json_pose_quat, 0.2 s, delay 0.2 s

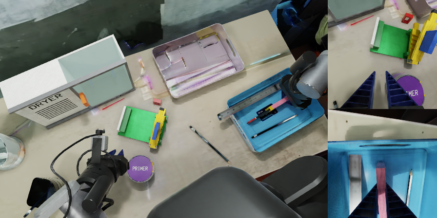R 171 -532 37, -1 -17 -98, -100 5 0, 15. L 322 71 93, 40 -44 -80, -56 -81 17, 23. Camera 172 -11 982, 21 -13 -97, -53 -85 0
{"right": {"position": [0.171, -0.532, 0.037], "rotation": [0.064, 0.688, -0.721, 0.059], "gripper": 0.015}, "left": {"position": [0.322, 0.071, 0.093], "rotation": [0.167, 0.914, -0.259, 0.264], "gripper": 0.023}}

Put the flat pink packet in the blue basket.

{"right": {"position": [0.170, -0.533, 0.029], "rotation": [0.061, 0.688, -0.721, 0.057], "gripper": 0.034}, "left": {"position": [0.304, 0.124, 0.088], "rotation": [0.109, 0.952, -0.222, 0.179], "gripper": 0.022}}
